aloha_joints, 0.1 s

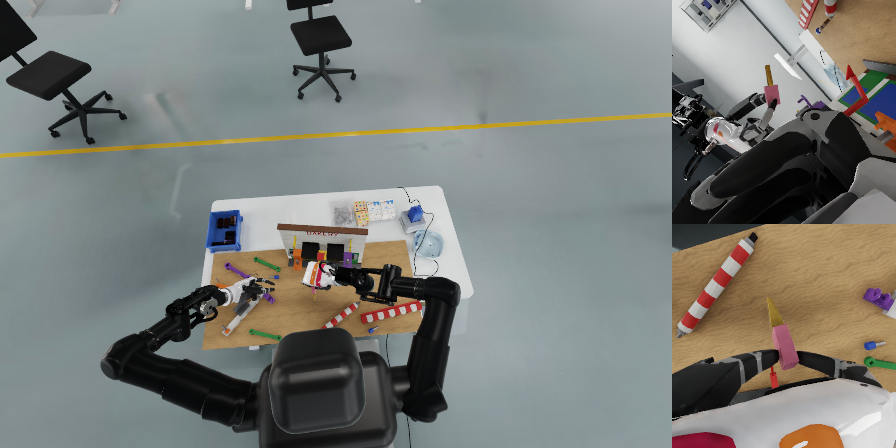R joints 94 -23 -15 94 -89 4 -3, 345 48 237, -8 12 -99, 22 97 10, 11, tips -24 128 186, -25 162 193, -32 130 140, -50 131 137, -69 135 136. L joints -72 65 13 -101 -10 -8 18, 348 194 248, 7 -99 -13, 68 14 -72, 34, tips 25 120 191, 26 174 196, 33 132 138, 50 134 137, 68 137 134. Camera 8 -25 1314, 49 -1 -87, -2 -100 0
[-1.249, 1.140, 0.230, -1.764, -0.174, -0.136, 0.319, 0.34, 0.025, 0.120, 0.191, 0.026, 0.174, 0.196, 0.033, 0.132, 0.138, 0.050, 0.134, 0.137, 0.068, 0.137, 0.134, 1.638, -0.408, -0.260, 1.649, -1.550, 0.063, -0.055, 0.11, -0.024, 0.128, 0.186, -0.025, 0.162, 0.193, -0.032, 0.130, 0.140, -0.050, 0.131, 0.137, -0.069, 0.135, 0.136]

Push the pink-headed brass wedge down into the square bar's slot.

[-1.249, 1.140, 0.230, -1.764, -0.174, -0.136, 0.321, 0.31, 0.025, 0.120, 0.191, 0.026, 0.174, 0.196, 0.033, 0.132, 0.138, 0.050, 0.134, 0.137, 0.068, 0.137, 0.134, 1.672, -0.401, -0.256, 1.627, -1.558, 0.084, -0.009, 0.00, -0.024, 0.127, 0.187, -0.026, 0.162, 0.193, -0.032, 0.130, 0.140, -0.050, 0.131, 0.137, -0.069, 0.135, 0.136]
